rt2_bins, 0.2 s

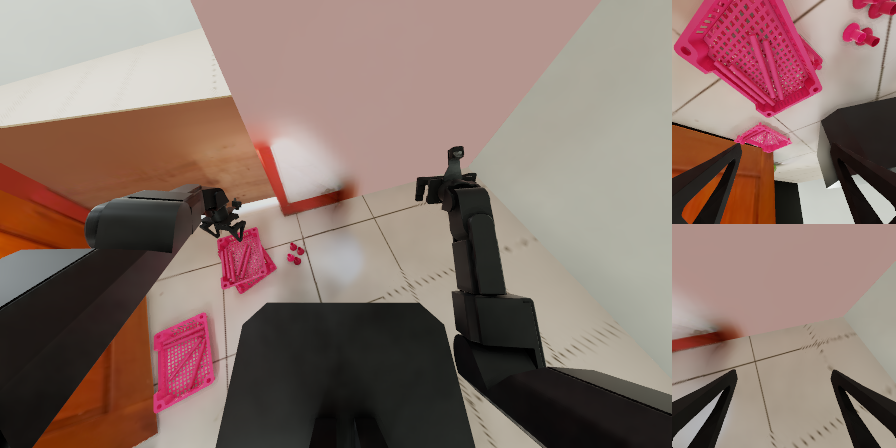R 607 -275 459, 83 -9 -55, -2 -99 14, 99. L 530 424 247, -41 0 -91, -20 -97 9, 94. Base. Camera 220 25 879, 50 0 -87, 0 -100 0

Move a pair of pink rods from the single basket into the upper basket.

0 127 129 126 128 130 128 2 125 128 120 128 129 128 17 128 128 128
